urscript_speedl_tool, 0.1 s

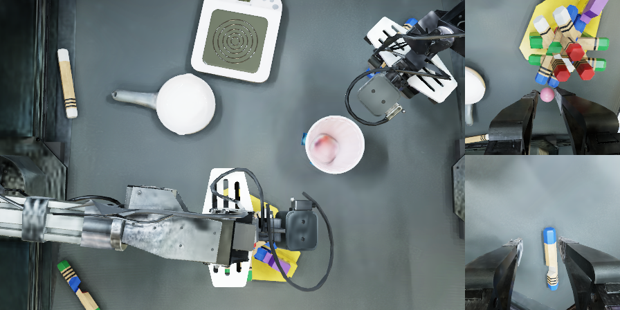R 224 763 186, -14 99 -8, -71 -4 70, 37. L -47 670 -53, 0 100 0, 1 0 -100, 15. Camera 863, -5 100 7, 100 6 0

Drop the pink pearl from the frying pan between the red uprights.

speedl(in_tool([-0.065, 0.041, 0.047, 0.13, -0.23, -0.16]), a=5) # right
rq_move(100) # right
speedl(in_tool([0.033, 0.082, -0.010, 0.00, 0.00, 0.00]), a=5) # left
rq_move(252) # left
